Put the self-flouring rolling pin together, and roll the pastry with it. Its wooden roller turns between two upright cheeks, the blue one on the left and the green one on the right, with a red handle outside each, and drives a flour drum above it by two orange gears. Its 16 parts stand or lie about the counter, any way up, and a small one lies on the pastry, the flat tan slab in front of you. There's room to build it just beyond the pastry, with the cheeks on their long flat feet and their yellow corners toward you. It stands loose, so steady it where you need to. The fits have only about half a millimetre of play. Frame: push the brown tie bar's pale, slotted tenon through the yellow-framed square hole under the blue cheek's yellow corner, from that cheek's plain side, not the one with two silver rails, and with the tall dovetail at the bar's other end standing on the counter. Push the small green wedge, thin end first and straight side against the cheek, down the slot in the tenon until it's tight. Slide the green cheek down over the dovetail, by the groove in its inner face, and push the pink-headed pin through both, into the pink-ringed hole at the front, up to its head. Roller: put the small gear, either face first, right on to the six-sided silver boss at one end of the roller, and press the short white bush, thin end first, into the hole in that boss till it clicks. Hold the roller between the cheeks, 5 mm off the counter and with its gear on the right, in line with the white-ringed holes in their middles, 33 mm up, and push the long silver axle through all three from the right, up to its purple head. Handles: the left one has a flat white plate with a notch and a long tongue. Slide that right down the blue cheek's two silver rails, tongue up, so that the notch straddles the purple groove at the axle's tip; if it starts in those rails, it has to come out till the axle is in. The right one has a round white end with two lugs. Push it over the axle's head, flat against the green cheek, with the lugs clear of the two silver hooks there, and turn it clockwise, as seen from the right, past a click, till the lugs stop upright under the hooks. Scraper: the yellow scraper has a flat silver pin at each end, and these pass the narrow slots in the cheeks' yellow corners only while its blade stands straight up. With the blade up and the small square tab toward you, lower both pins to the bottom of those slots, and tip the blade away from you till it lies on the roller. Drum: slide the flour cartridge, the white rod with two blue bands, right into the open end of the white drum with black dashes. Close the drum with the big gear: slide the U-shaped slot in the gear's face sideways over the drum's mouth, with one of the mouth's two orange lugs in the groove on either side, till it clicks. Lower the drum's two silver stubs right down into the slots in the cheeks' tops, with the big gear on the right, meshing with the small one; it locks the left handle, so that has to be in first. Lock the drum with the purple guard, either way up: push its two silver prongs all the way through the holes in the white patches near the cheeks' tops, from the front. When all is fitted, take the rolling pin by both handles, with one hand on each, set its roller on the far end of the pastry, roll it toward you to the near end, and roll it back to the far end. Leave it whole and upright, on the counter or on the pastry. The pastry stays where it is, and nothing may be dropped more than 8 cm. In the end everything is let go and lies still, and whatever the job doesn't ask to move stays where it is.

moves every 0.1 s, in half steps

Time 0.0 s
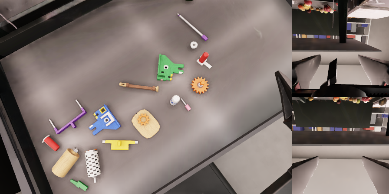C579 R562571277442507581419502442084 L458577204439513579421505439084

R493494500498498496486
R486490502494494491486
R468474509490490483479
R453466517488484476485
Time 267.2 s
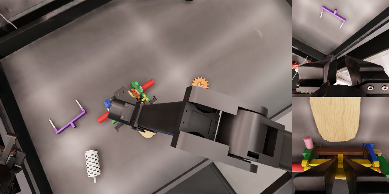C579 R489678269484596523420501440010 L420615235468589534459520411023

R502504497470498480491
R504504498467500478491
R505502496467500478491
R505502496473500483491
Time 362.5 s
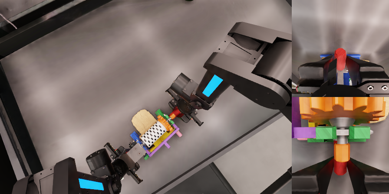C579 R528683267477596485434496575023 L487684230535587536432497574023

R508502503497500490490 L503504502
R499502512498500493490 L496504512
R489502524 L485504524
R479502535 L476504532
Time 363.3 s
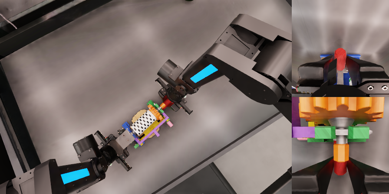C579 R520683276478596483434498575023 L479684240537587534433499574023

R477502538 L474504535
R479502535 L476504532
R484502528 L481504526
R488502523 L485504521
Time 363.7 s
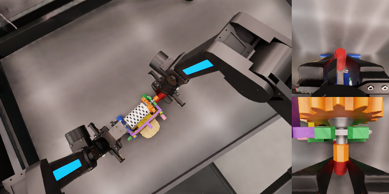C579 R513683284478596483434498575023 L472684248536587534433499574023

R494504515 L492504514
R499502512 L496504509
R505502504 L500504503
R506502502 L504504501
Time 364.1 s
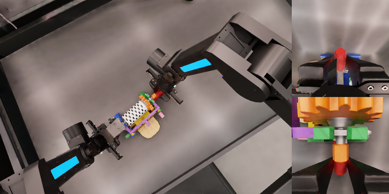C579 R511683285478596483434499575023 L471684249536587534433499574023

R507504500 L503504500
R507502500 L503504500
R506502502 L504504501
R507504500 L504504501
R506502502 L503504500
R506502502 L503504500
R506504502 L503504500
R506504502 L503504500
R506502502 L503504500
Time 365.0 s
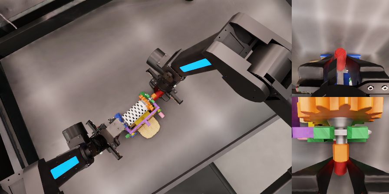C579 R511683285479596483434499575023 L471684249537587534433499574023

R506502502 L503504500
R506502502 L503504500
R503502500 L500502500
R498500499500502500490 L498502499500498500490
R500502500500502500532 L498502499500498500532
R500502500500502500532 L498502499500498500532
R495498496497502500524 L500500500501498498524
R482486497495500506506 L503492510504498498505
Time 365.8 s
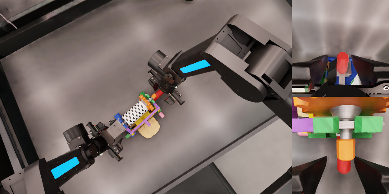C579 R514685286482597484434500575053 L471686247535588532432500574053

R480486497496500509500 L503492510
R482488497495500506500 L502492511
R487488500 L503492510
R493484502 L498484506
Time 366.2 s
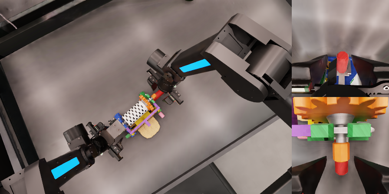C579 R512684285480596483434500575054 L471685248536587533432500573053

R500480503 L494478501503502500500
R508464509502500501500 L487466490
R514452515 L481456481
R513430537509502502500 L471442479
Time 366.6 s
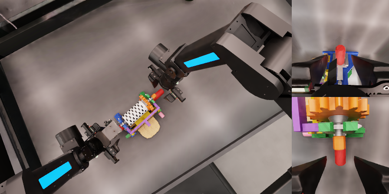C579 R513676287479596484435499576054 L468678247536587534432499573053

R515418551513504502500 L467436478500502503500
R519404571521506505500 L447426484499498512500
R527396585526510505500 L433418490499494519500
R536390589529512504500 L410408498500488530500
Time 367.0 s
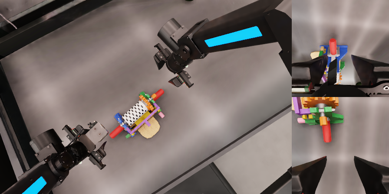C579 R517656301475597498441487579054 L457662245527589536430492571053

R540388584531512505500 L397404498498482536500
R550388577530512503500 L394398492496480539500
R555388573532514501500 L399394482496478539500
R565388567532514501500 L404390472495478536500
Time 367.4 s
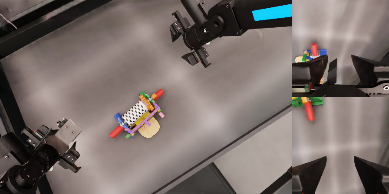C579 R525637313473595516448472581054 L440643245503592539426476563053

R570388559533516499500 L406388466495476536500
R572394551533516499500 L416392458497476535500
R570400544530514500500 L426398455496476532500
R553428532523510499500 L447426461497480525500
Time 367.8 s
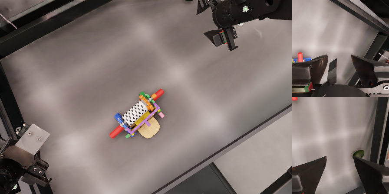C579 R540614323476589538458455579054 L422620238475589537426458552053

R539450521517508497500 L464448471497484518500
R517478510510502497500 L483478483496492509500
R507490508 L490492490498496503500
R502496507 L494498495
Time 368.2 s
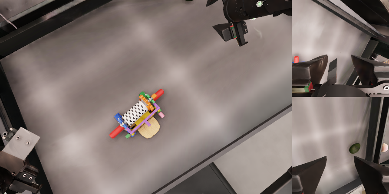C579 R543611324478588542460452578054 L420615236469589534426455549053

R501496508 L494498498
R501494508 L494498498
R501494508 L493496500
R500494507 L493496500
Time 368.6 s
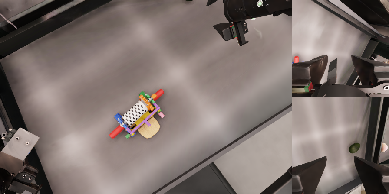C579 R544611324478588543459452578054 L420615235469589534425455549053

R499496504 L496498499
R500496503
R499498502
hold
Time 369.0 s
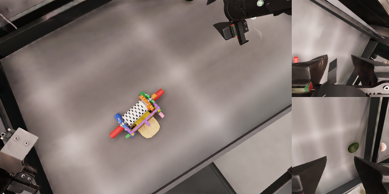C579 R544610325478587544459451577054 L419615235468588534426454549053

hold
hold
hold
hold
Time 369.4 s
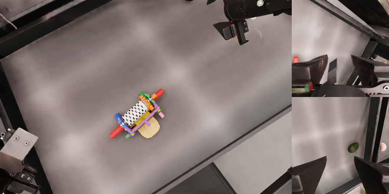C579 R544610325478587544459451577054 L419615235468588534426454549053

hold
hold
hold
hold
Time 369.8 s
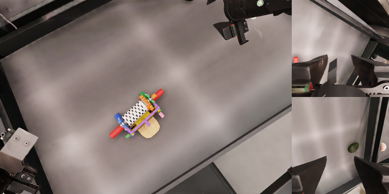C579 R544610325478587544459451577054 L419615235468588534426454549053

hold
hold
hold
hold
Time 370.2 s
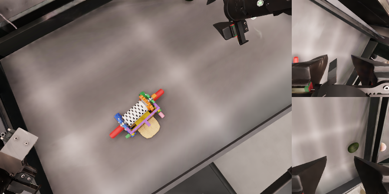C579 R544610325478587544459451577054 L419615235468588534426454549053

done
